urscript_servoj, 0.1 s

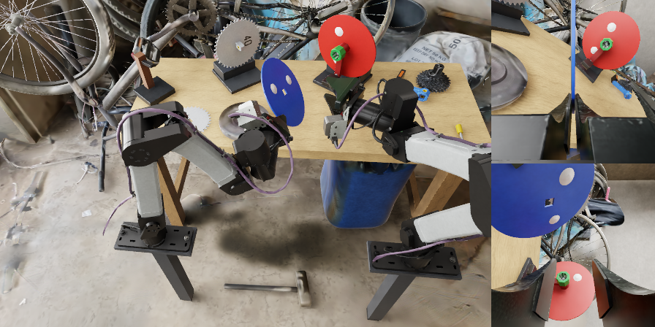R joints 24 67 33 32 -37 -90, 321 -104 722, 48 88 -4, 5 2 100, 47. L joints -70 100 38 76 -67 -23, 276 14 661, 99 -5 10, -10 -80 59, 4. Camera -410 -17 1332, 61 12 -78, 12 -99 -6
servoj([0.4226, 1.1768, 0.5706, 0.5561, -0.6464, -1.5709]) # right
rq_move(116) # right
servoj([-1.2168, 1.7394, 0.6653, 1.3255, -1.1609, -0.3987]) # left
rq_move(243) # left

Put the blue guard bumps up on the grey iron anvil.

servoj([0.4376, 1.1576, 0.5702, 0.5851, -0.6149, -1.5707]) # right
rq_move(119) # right
servoj([-1.1782, 1.6706, 0.6308, 1.2507, -1.1990, -0.9240]) # left
rq_move(255) # left
